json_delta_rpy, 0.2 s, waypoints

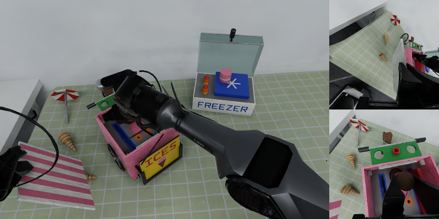R 420 130 138, 50 25 -83, 44 -90 0, 40. L 206 304 226, 69 -4 -72, 51 -68 53, 5. Camera 17 9 606, 66 3 -75, 0 -100 -5

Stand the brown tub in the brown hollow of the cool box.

{"right": {"position": {"x": 2.6, "y": 4.8, "z": -1.7}, "rotation": {"roll": 0.6, "pitch": -1.0, "yaw": 0.5}, "grip": 0.36}, "left": {"position": {"x": 0.0, "y": 0.0, "z": 0.1}, "grip": 0.00}}
